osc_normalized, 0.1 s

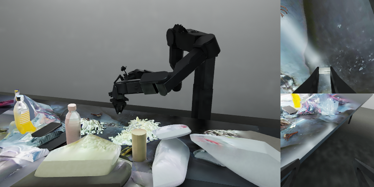R 437 -236 126, 92 -2 -39, -1 -100 2, 99. L 509 31 40, 2 -11 -99, -95 -31 1, 19. Camera 1005 1739 811, -33 -88 -34, -94 35 0

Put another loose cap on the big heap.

[0.000, 0.000, 0.000, 0.000, 0.000, 0.000, -0.99, -0.019, 0.166, 0.041, 0.000, 0.000, 0.000, 0.67]
